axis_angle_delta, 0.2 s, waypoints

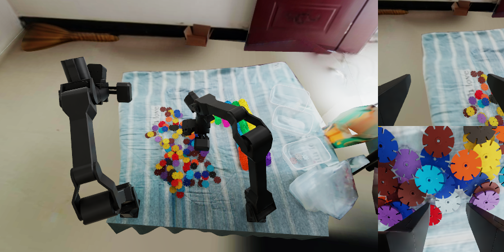R 307 -33 20, 1 0 -100, 100 -4 1, 39. L 333 296 299, 78 -2 -63, -2 -100 1, 86. Camera -184 8 862, 55 2 -83, 3 -100 0

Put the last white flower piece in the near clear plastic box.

right position: 0.0 0.2 0.1; rotation: 0.07 -0.04 -1.00 6.1; gripper: 4.0
left position: 0.0 0.0 0.0
